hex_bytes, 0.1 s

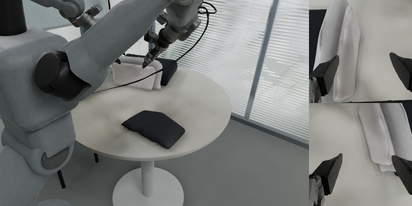R -27 454 1016, -41 80 44, 54 -17 82, 70. L -152 455 1068, 59 81 4, -16 16 -97, 70. Camera 635, 0 55 84, 100 0 0

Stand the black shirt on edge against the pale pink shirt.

7757AA7B57F67E184033A84C86B8487DF7E77F2340
